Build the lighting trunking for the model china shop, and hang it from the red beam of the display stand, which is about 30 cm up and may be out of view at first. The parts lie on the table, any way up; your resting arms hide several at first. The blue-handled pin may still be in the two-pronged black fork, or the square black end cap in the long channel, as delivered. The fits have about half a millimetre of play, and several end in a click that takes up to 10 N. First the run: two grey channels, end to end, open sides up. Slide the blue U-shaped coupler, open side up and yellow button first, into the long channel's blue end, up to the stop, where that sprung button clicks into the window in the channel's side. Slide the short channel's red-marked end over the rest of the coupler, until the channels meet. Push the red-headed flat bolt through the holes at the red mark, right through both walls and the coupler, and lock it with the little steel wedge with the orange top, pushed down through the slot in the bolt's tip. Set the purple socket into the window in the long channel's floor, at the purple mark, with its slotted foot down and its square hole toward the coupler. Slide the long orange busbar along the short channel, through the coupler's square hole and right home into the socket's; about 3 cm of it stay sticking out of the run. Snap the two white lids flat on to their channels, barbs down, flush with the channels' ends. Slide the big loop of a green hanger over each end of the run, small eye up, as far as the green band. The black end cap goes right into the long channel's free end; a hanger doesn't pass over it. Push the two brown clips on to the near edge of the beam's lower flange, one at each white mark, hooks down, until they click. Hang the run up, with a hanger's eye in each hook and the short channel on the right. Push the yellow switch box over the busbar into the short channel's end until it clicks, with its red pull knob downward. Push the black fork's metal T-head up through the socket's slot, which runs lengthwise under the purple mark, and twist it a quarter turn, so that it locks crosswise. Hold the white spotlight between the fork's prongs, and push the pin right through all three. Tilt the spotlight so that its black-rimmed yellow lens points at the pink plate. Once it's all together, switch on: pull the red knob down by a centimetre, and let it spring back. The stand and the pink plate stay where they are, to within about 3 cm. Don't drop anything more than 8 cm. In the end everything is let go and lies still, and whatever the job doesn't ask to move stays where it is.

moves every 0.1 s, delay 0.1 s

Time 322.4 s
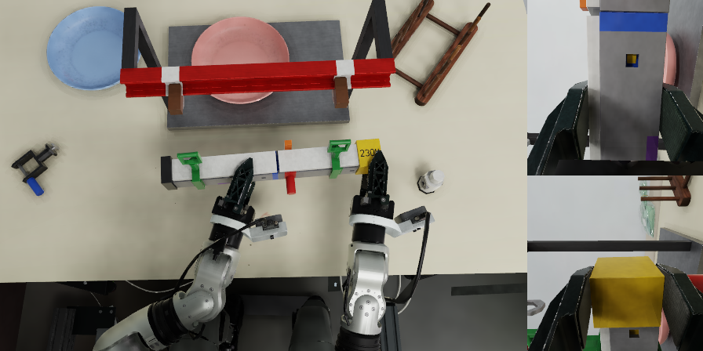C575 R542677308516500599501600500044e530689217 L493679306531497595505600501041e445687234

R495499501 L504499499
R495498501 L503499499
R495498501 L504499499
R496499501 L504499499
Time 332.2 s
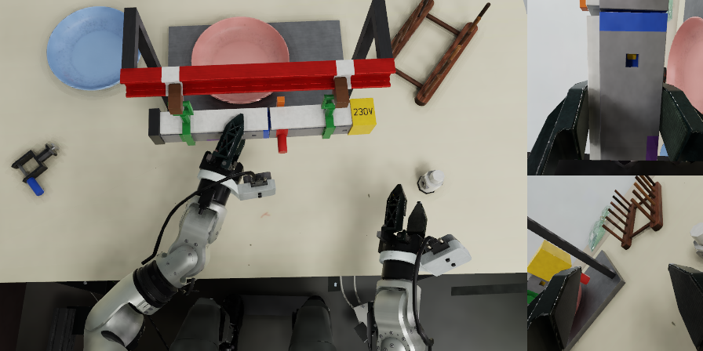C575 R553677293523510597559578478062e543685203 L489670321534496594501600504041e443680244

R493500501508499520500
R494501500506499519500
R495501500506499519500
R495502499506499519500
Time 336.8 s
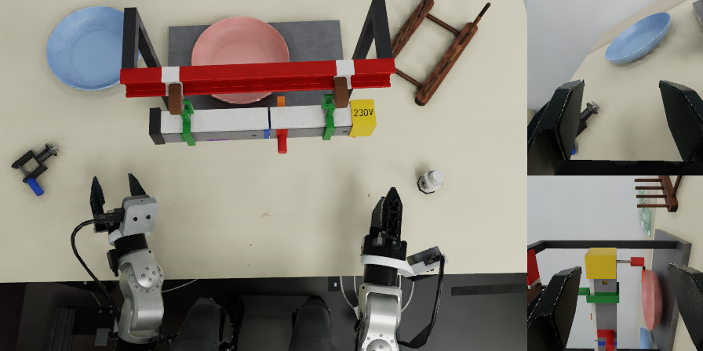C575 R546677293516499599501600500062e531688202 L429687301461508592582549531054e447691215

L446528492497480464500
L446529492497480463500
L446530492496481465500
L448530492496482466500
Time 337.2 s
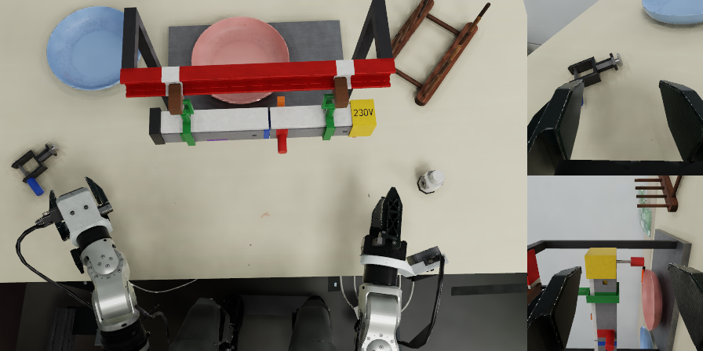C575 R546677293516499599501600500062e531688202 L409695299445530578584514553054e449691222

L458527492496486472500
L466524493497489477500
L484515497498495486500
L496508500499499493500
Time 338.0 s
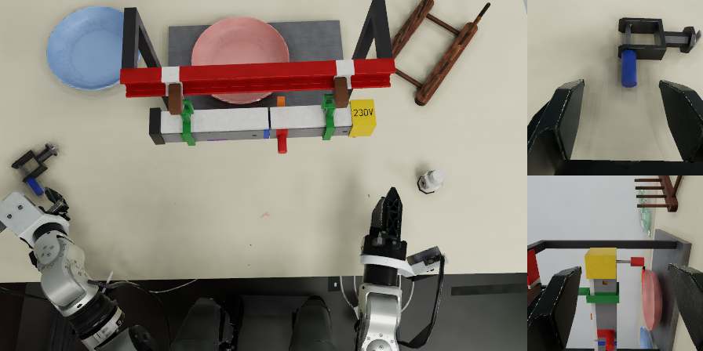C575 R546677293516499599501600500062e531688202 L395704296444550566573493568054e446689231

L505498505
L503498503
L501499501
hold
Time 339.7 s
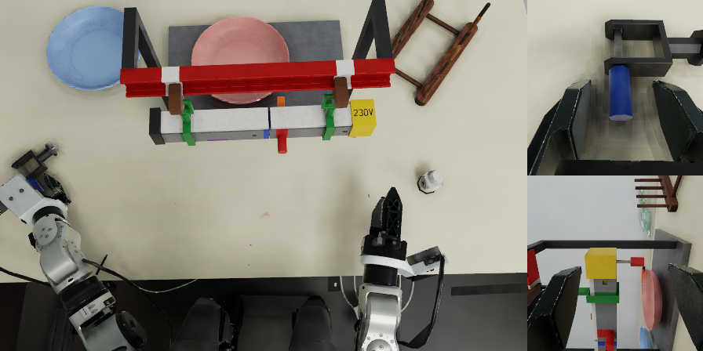C575 R546677293516499599501600500062e531688202 L391711305446549569576492565044e442685236

L499499501500499501460
L499499500500500501470
L500500500500500500487
L500500500500500500487
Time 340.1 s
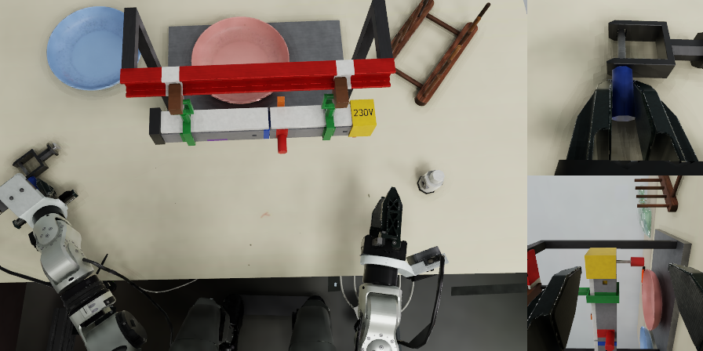C575 R546677293516499599501600500062e531688202 L391711305446548569576492565014e442685236

L500500500500500500487
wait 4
R495492499503495496509 L500496500505500504490
R490484499505491493509 L501492500510501508490
R482479499509483487506 L509490497512509510490
R477478498512479483500 L516487494512516510490
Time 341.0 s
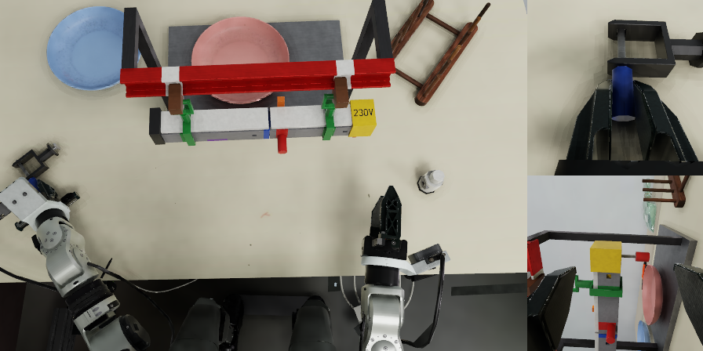C575 R543673293507494600509599506071e536687201 L391711304445540573577492563014e443687232

R473487497514475479500 L528490492508526506490
R471497497514473479500e525493507 L536491492506532503490
R471504497514472477500e524493513 L540493491504536500490
R471507497514472476500 L541493490503536500490
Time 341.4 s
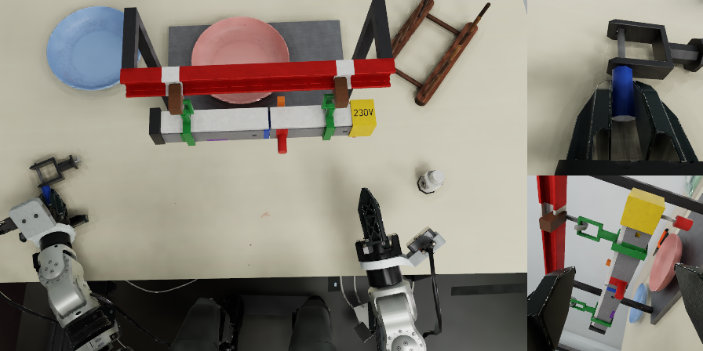C575 R531669292470479593529591530071e546684204 L402710300472533590595494532014e441689221

R472509496514473475500 L541495489502535499490
R472511496514473476500 L542496489502535499490
R473512496515472476500 L542497489502535499490
R475514497515472476500 L542498488501535499490
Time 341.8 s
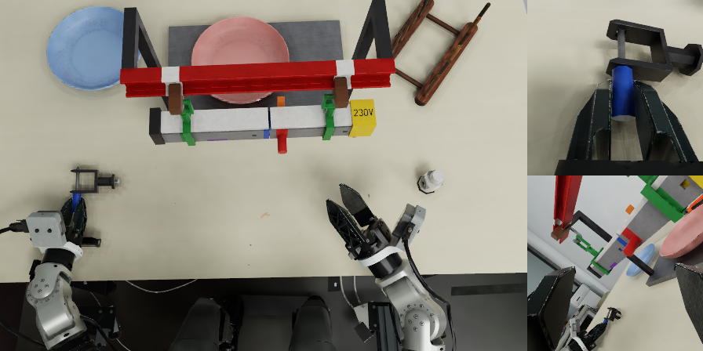C575 R520671291434478572539572558071e554681212 L417708297513531594599494488014e436688214

R476516497514473475500 L543501487500534499490
R477517497514473475500 L544501486500534499490
R477518497514473475500 L546502486500534499490
R477519497514473475500 L547501487499534499490
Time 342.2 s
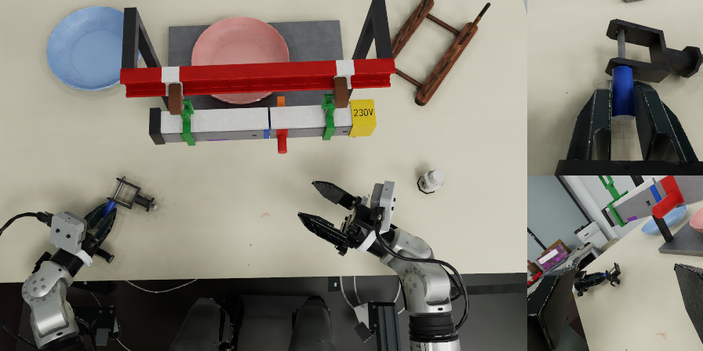C575 R510676289409492540532548582071e557676225 L434708293552532580585494448014e433686215

R476521497515474475500 L550500489500534499490
R477523498515474475500 L552501488499533499490
R476525498515473475500 L555503488499533500490
R476526498515473475500 L556504488498533502490
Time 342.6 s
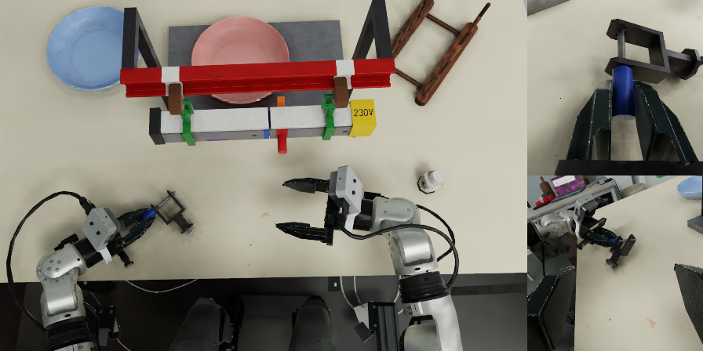C575 R500683287402517508512525596071e554671239 L454708289580531551555494417014e431684221

R477533498515474476500 L549505490496528505490e498494521
R478538500515474476500 L542508491495524507490e498493520
R483541501513479480500 L527510493494515511490
R488541502511483483500 L517509496494508512490
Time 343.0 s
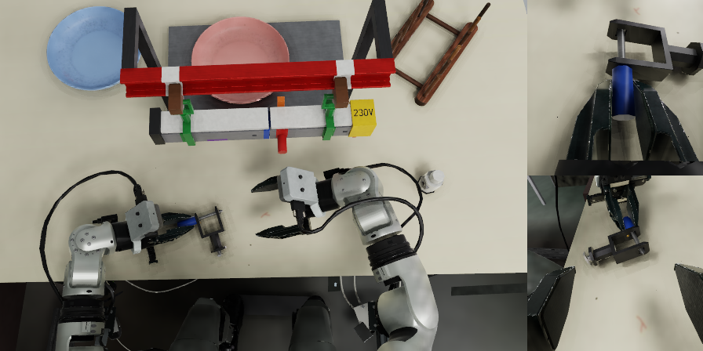C575 R491696286412544481484509598071e545667249 L470709286589540522526494404014e431683227

R497526502506491490500 L504507498496502510490
R500510503503496495500 L501502501498499504490
R503498505 L498499503
R500494506 L497498503
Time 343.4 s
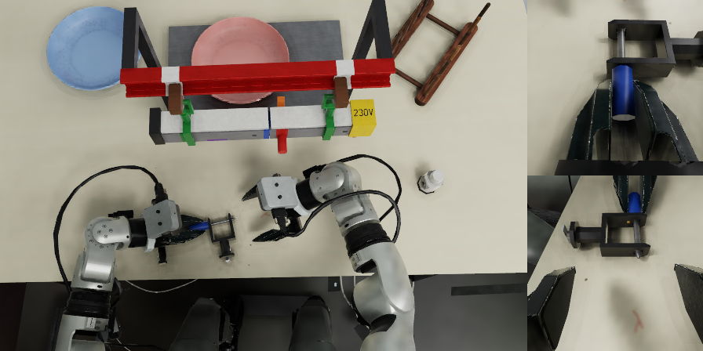C575 R490704285419553476476508597071e539667253 L472712284585549517524493403014e431682229

R500493506 L497498503
R499494506 L497498503
R499495504 L497498503
R500496503 L497499502
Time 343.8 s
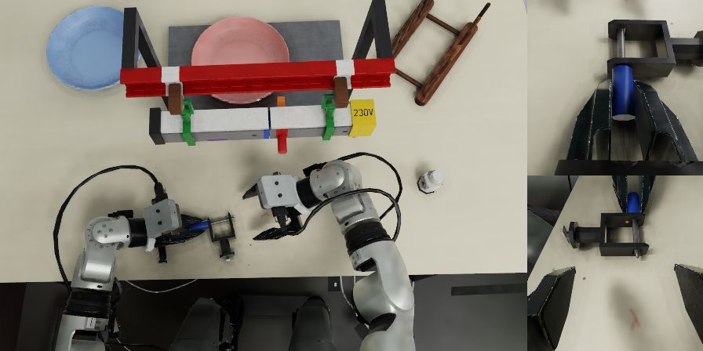C575 R490703286418553476476506597071e539666253 L471711285585549518525493403014e431682229

R500498502
R500498501
hold
hold
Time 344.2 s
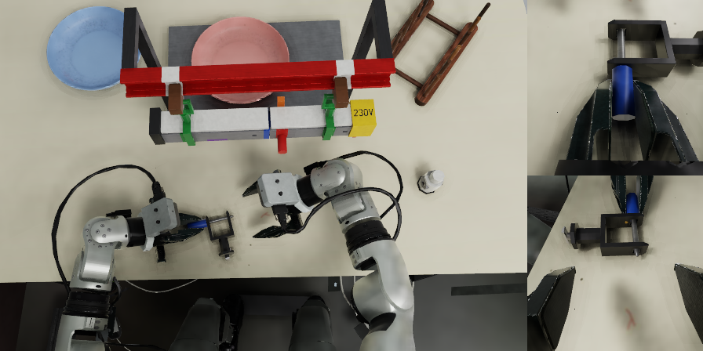C575 R490702286418553477476506597071e539666253 L471711285585549519526493404014e431682229

hold
hold
R490509498501500501500
R480517496501499502500
R479521494
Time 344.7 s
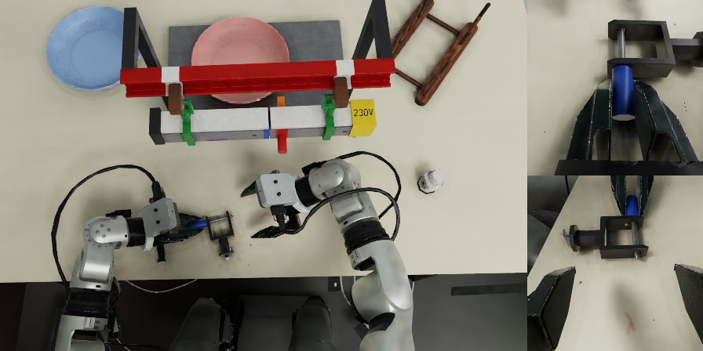C575 R486704286417550476475505597071e537667253 L471711285585549519526493404014e431682229

R484521495
R488515496
R489513496
R495508498
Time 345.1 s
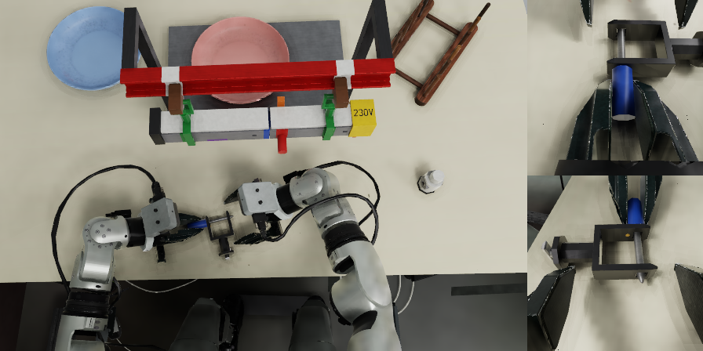C575 R481709284417550477476505597071e531668254 L471711285585549519526493404014e431682229

R497505498
R500503499
R500502498
R500502498
R499502498
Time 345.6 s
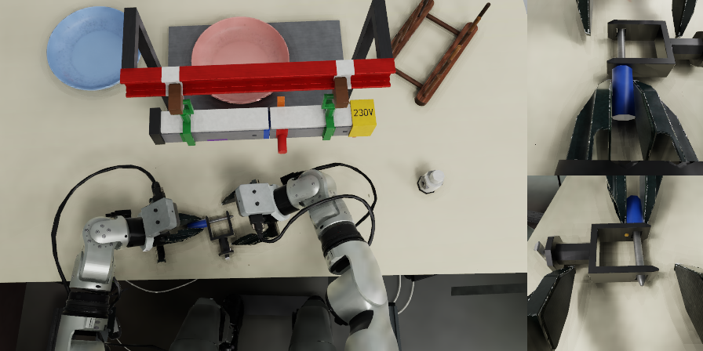C575 R480710284417551477475504597071e530668254 L471711285585549519526493404014e431682229

R500503498
hold
hold
R500500500500500500460
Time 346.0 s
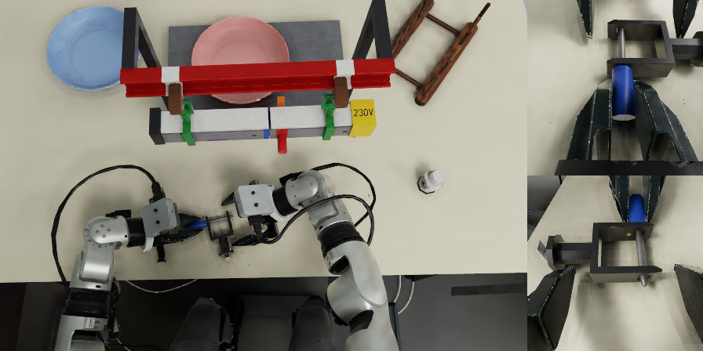C575 R480710284418551476475505597071e530668254 L471711285585549519526493404014e431682229

R500500500500500501460
R500500500500500501460
R500500500500500500460
R500500500500500500460
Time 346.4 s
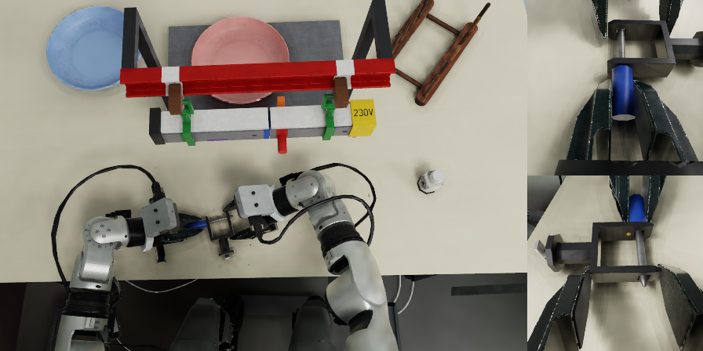C575 R480710284417551476475504597047e530668254 L471711285585549519526493404014e431682229

R500500500499500500460
hold
hold
hold
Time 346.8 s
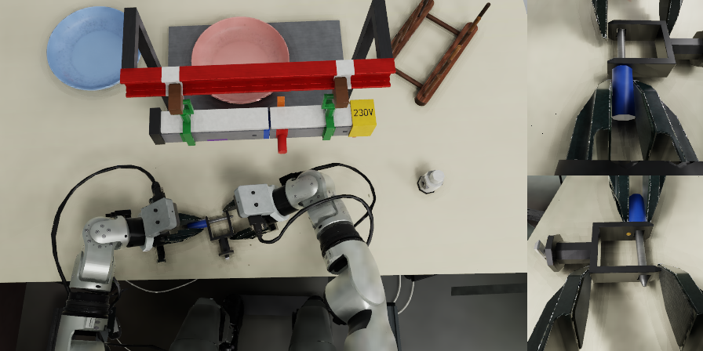C575 R480710284417551476475505597047e530668254 L471711285585549519526493404014e431682229

hold
L498499499
L495499498
L495499499
L494499499
L493500498
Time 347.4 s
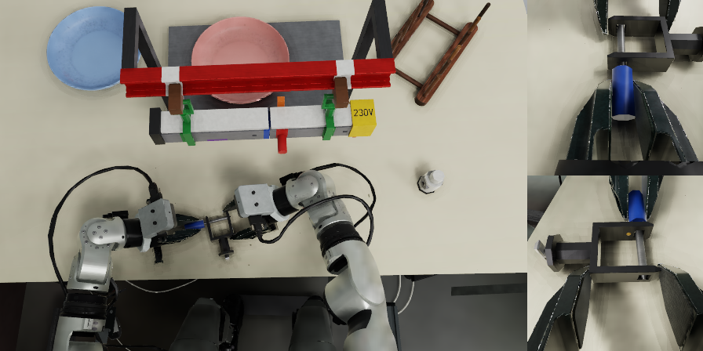C575 R480710284417551476475505597047e530668254 L469711285585549519526493404014e430682228

L494500498
L494500498
L493499498e493494499
L493499498e492494499
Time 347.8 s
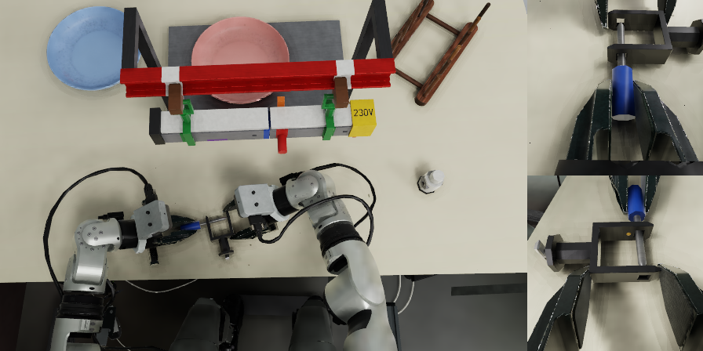C575 R480710284417551476475505597047e530668254 L467711284585549519526493404014e429681228

L495500498
L496500498
L495500498
L494500498
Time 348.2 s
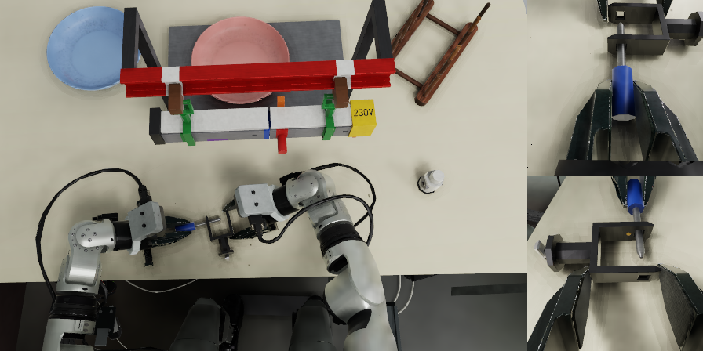C575 R480710284417551476475505597047e530668254 L465711284585549519526493404014e428680227

L492500498
L493500498
L493500498
L493500498e493494499
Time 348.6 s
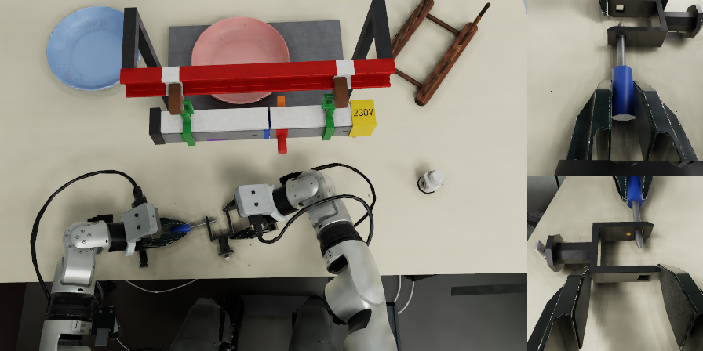C575 R480710284417551476475505597047e530668254 L463711283585549519526493404014e427679227

L493500498e493493499
L494500498
L495500498
L494500498
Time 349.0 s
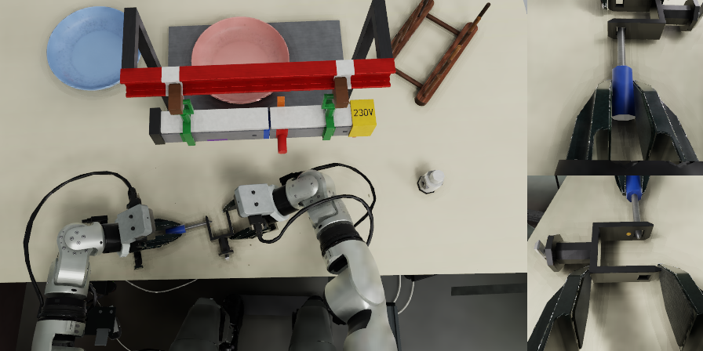C575 R480710284417551476475505597047e530668254 L461711283585549519526493404014e425678227

L493500498
L492500498
L493500498
L492500498
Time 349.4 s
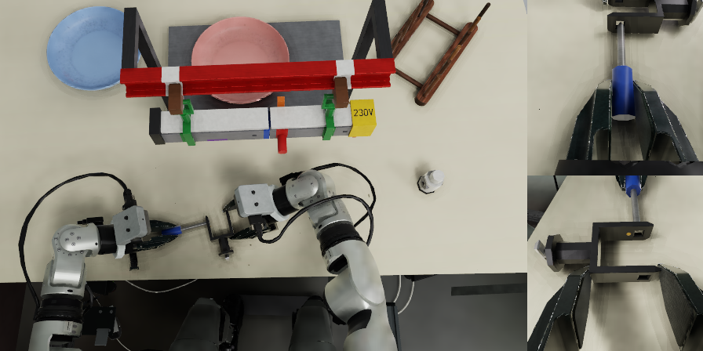C575 R480710284417551476475505597047e530668254 L459711282585549519526493404014e424677227

L491500498e494493500
L492500498e494493500
L496500499
hold
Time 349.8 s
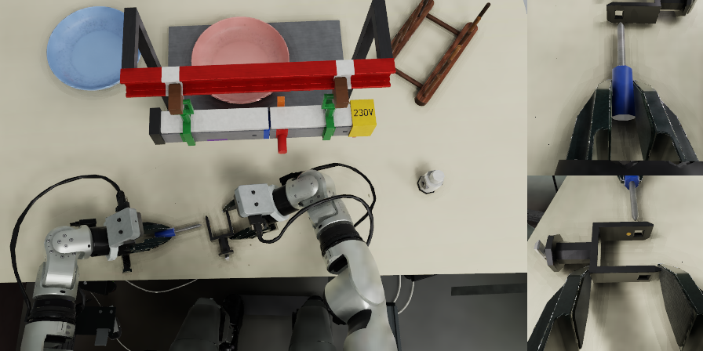C575 R480710284417551476475505597047e530668254 L457711281585548519525493403014e423676226

hold
hold
hold
hold
hold
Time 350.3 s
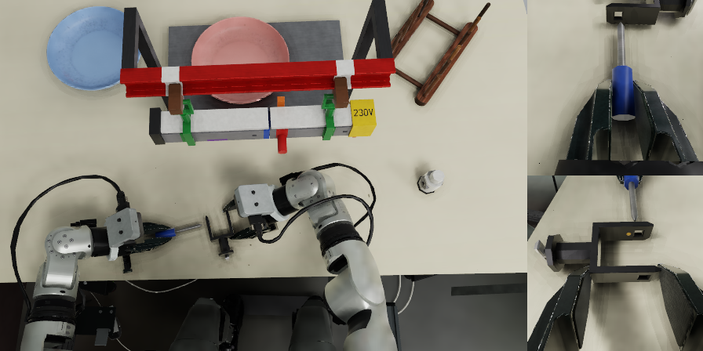C575 R480710284417551476475505597047e530668254 L457711281585549519526493404014e423676226

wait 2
L500500500500500500533
L500500500500500500533
L500500500500500500526
L500500500500500500507
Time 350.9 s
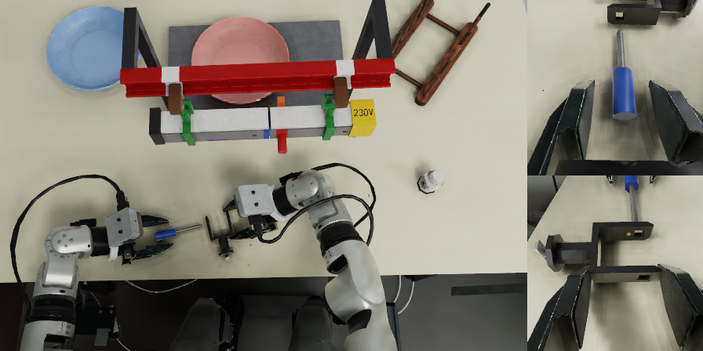C575 R480710284417551476475505597047e530668254 L457711281585548519526493404045e423676226

hold
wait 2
L495497498
L491492497
L488488496501501500500
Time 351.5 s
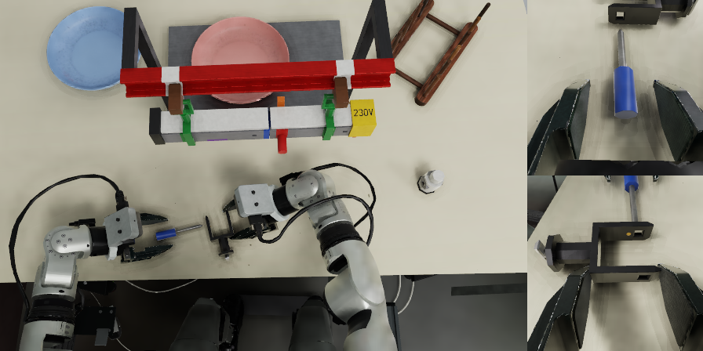C575 R480710284417551476475505597047e530668254 L455710281585549520526493404046e422675226

L489486495502502499500
R500496500 L493484494507505499500
R500491500 L497481493512509498500
R499488498 L501475491519514498500e493491497
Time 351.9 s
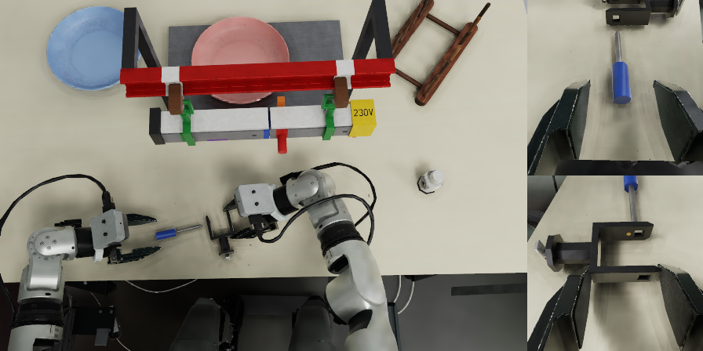C575 R481709284418551476475505597047e531668254 L452705280586547518521499402046e420673225

R498487498 L504471490523517498500e493490499
R495483495496500504490 L507470488528521497500
R493480493494501506490 L512470487530523496500
R491473490489502510490 L511469488533523496500
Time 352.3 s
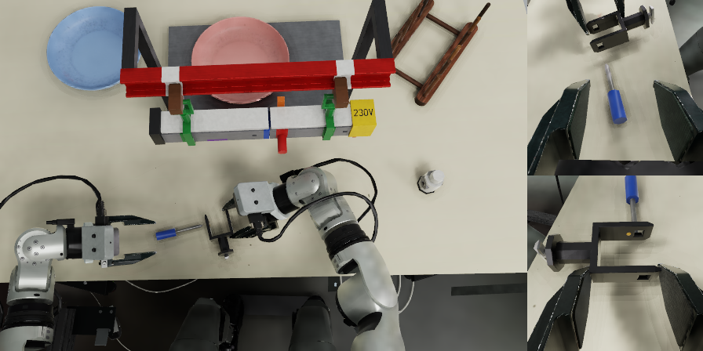C575 R480705283417549475475507597047e535669253 L455695276592539510498529404046e419670226

R489467487486503513490 L511469489533523497500e499494509
R485462483482503517490 L512470489533523497500e496486513
R485460482480503518490e511503494 L512472488531523497500
R486462483482503518490e509503495 L513477488527521496500
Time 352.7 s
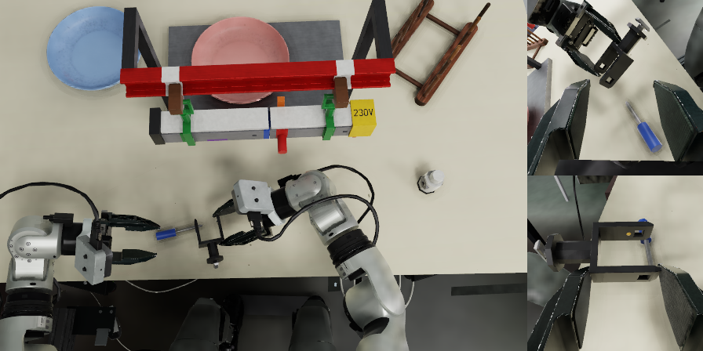C575 R475693278409530471476521595047e538670251 L459683273594534499476565428046e418667230

R488466485483503515490 L511480489523518496500
R488472485486502514490 L509485490518515497500
R491475489488502512490 L507487492516512498500
R495482495493501508490 L504494495509507499500
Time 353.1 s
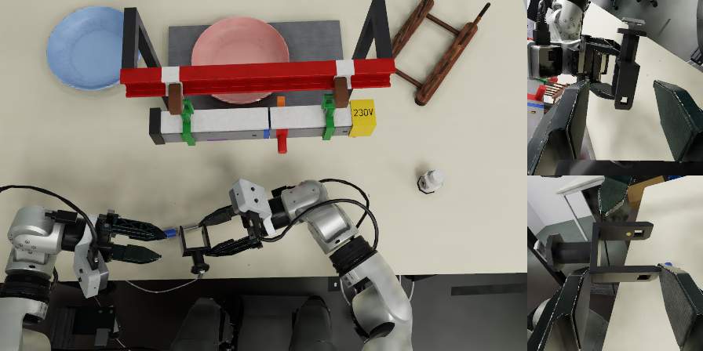C575 R472685273405511470475533591047e540672249 L462675271594532488466582454046e418662234

R497489498496501505490 L501499497503503499500
R499494501
R499495501
R500496501
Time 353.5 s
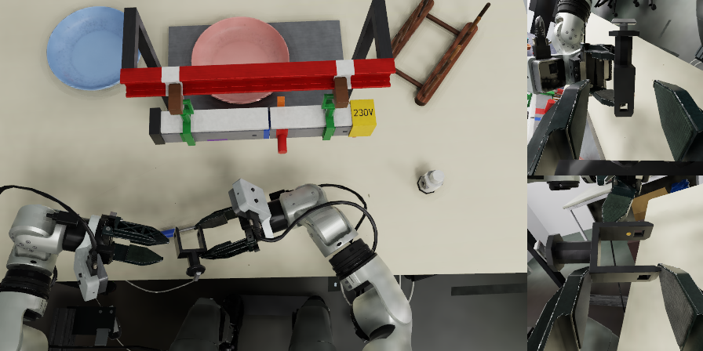C575 R471683272405508470474535590047e540672248 L463675269594531486466584457046e417660235

R500496501
R500497500
hold
hold
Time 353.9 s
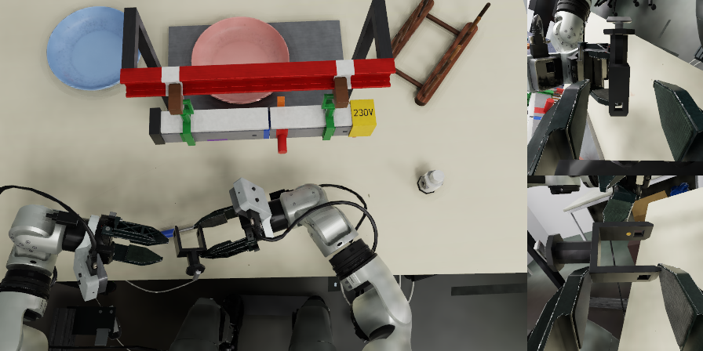C575 R471682272405506470474535590047e540672248 L463675270594531486466583457046e417660235

hold
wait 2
L510502499500500501508
L519505498500500501508
L522508497500501502505
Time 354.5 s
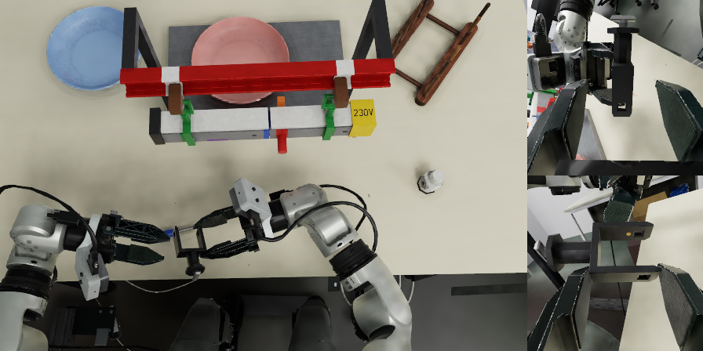C575 R471682272405506470474535590047e540672248 L465675270594531487466584457053e418661235

L520508497
L516507498
L514506497
L509504498
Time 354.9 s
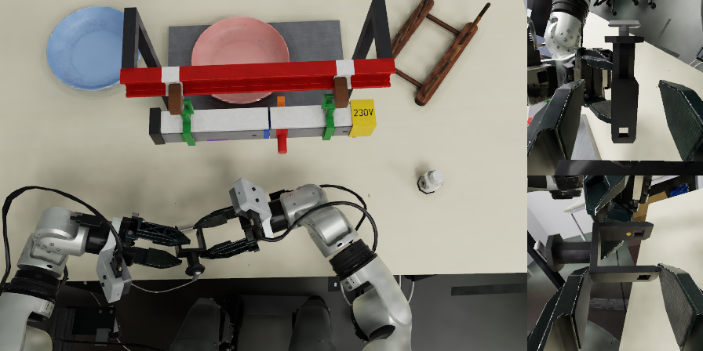C575 R471682272405506470474535590047e540672248 L471678269594532487465583457054e418662235

L505502499
L502501499
L502501499
hold
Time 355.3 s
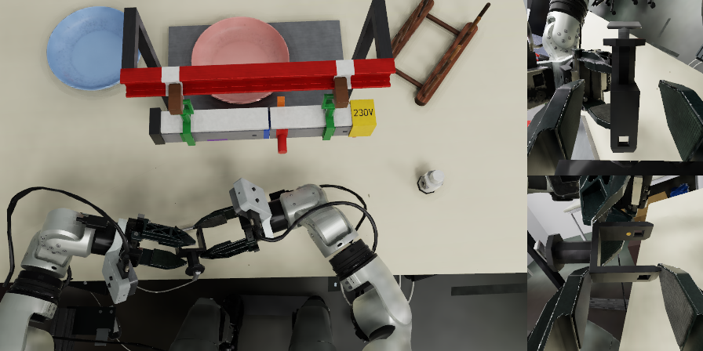C575 R471682272405506470474535590047e540672248 L472678269594533487465583457054e418663235

hold
hold
L500500499500500500460
L500500500500500500460
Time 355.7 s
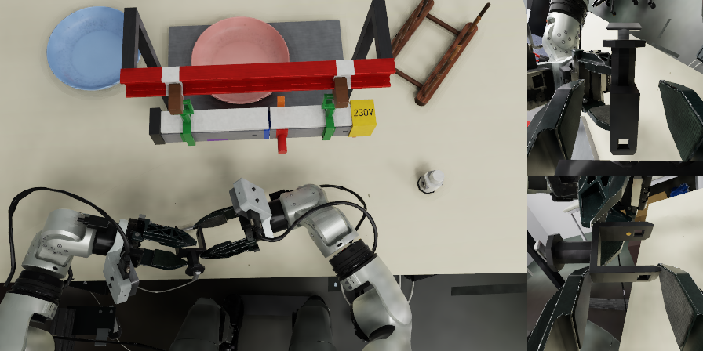C575 R471682272405506470474535590047e540672248 L472678269594532487465583457041e418663235

L500500500500500500460
L500500500500500500479
L500500500500500500483
L500500500500499500483
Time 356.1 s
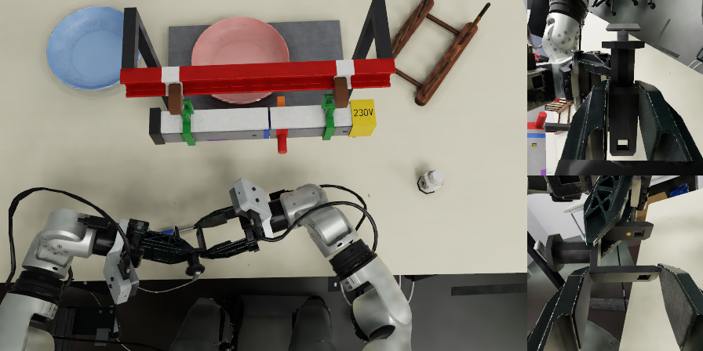C575 R471682272405506471474535590047e540672248 L472678269594533486465583457018e418663234

L500500500500500500483
hold
hold
hold
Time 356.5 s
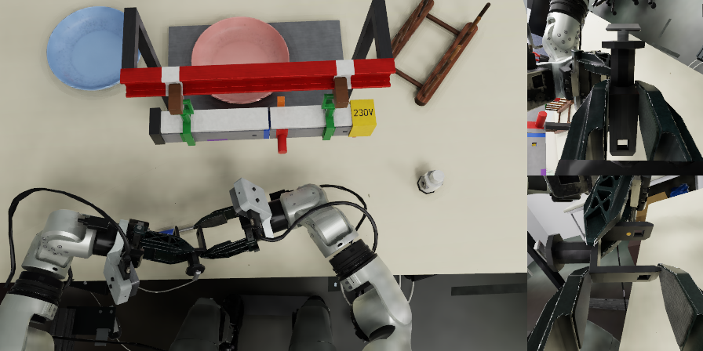C575 R471682272405506471474535590047e540672248 L472678269594532487465583457018e418663234

hold
R500500500500500500514
R500500500500500500514
R500500500500500500512
hold
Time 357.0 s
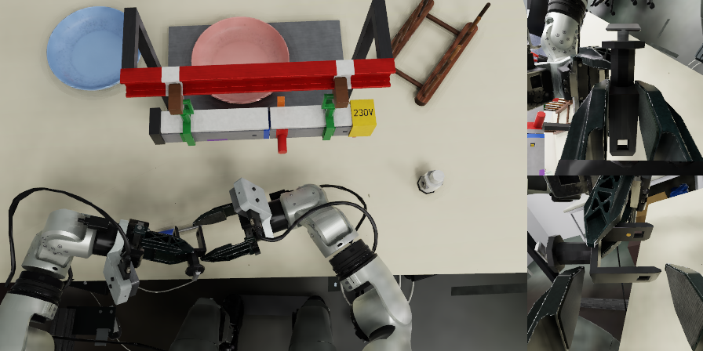C575 R471682272405506471474535590059e540672248 L472678269593533486464583457018e418663234

hold
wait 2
R506498502
R512497504
R516492507502501500500
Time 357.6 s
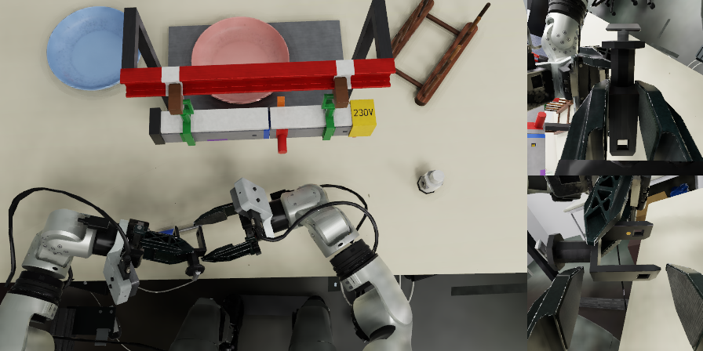C575 R472681273405506470474535590059e541672248 L472678269593533486465583457018e418663235

R515488510503502501500
R511474516508506505500
R508461522513510509500
R504444531520516513500 L502496502498499497490
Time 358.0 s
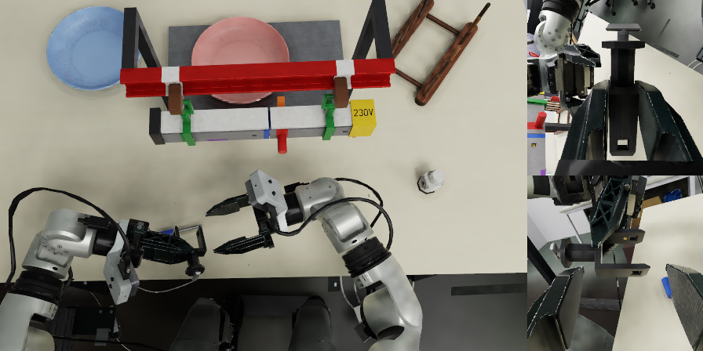C575 R477675277403504477479528594059e543670249 L472678269594533486465583457018e418663235

R501431536525519515500 L504493503495498493490
R504424537527523518500 L506491505493497490490
R511423536526526521500 L507490506491496489490
R525425532523529524500 L509487507490496487490
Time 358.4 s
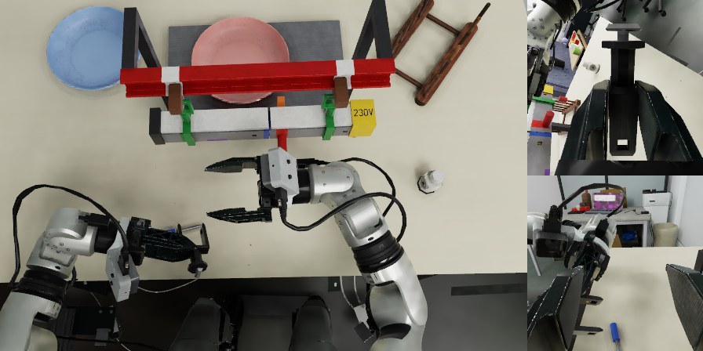C575 R477652289401489500501496600059e545668249 L474675270597522487475583451018e419665235

R537427529520530526500 L510485507488495485490
R548431524516530528500 L512483508486495482490
R555433522514531529500 L512483509485494481490
R560437518512530530500 L513486512483493480490
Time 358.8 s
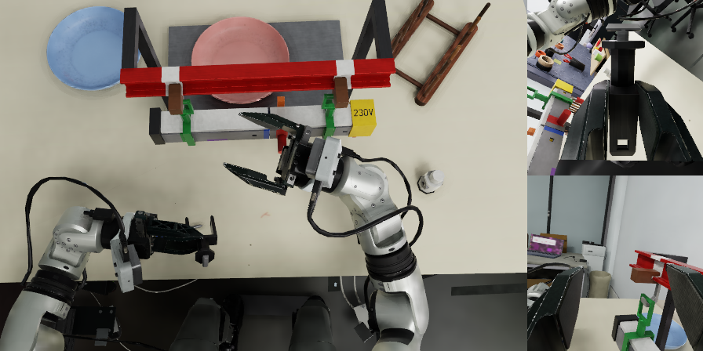C575 R491628299415456529540483590059e545670247 L478669273600500492495578438018e421668235

R563441516510530530500 L514489513482492481490
R567447513508529530500 L514493515481492482490
R570451510506529531500 L514495516481491483490
R572458508504528532500 L514498517481490483490
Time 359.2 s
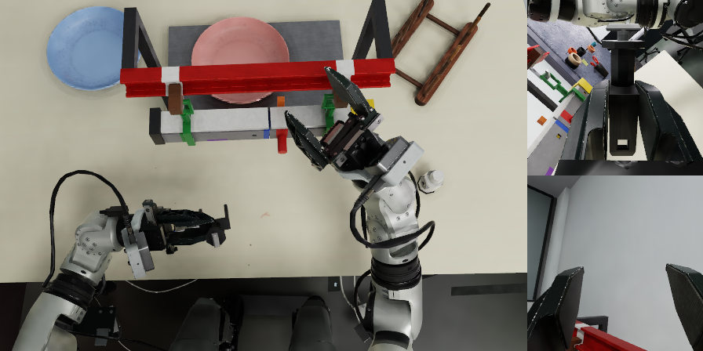C575 R514608304451427547572496569059e543672247 L483665279597477506519561423018e424672234

R572463506503527532500 L514501517481490484490
R569473504501526533500 L515505517481490486490
R567481503500525534500 L515507518481490487490
R562493502498523534500 L516510518480490488490
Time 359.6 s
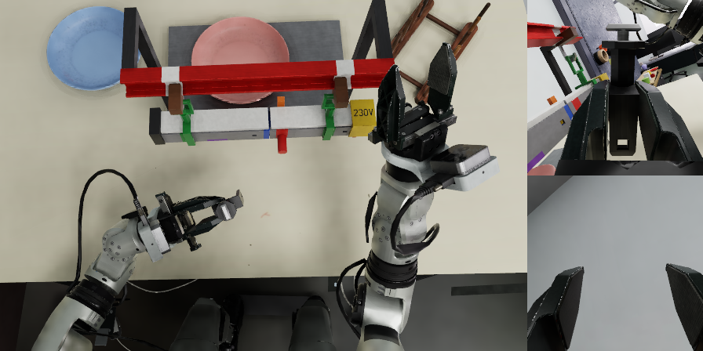C575 R539597306502415553584530544059e538671250 L487665286588461527541535416018e428677233

R561499501497522534500 L516512518480490489490
R556508501495520535500 L515516518480489491490
R553511500495518536500 L515517519480488491490
R549519499494517536500 L514520519481486493490
